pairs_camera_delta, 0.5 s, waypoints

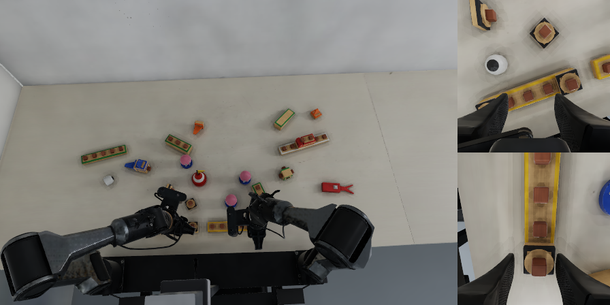R 80 237 967, -4 43 90, -4 -90 42, 45. L -172 214 920, 3 24 97, 95 31 -11, 51. Camera 1013, 1 -40 -92

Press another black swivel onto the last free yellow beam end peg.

R: position x=-1 y=-24 z=-51 rotation rx=+0.2 ry=-0.1 rz=-0.1 grip=+1 | L: position x=+22 y=-38 z=+22 rotation rx=+0.5 ry=+15.8 rz=+28.9 grip=+1
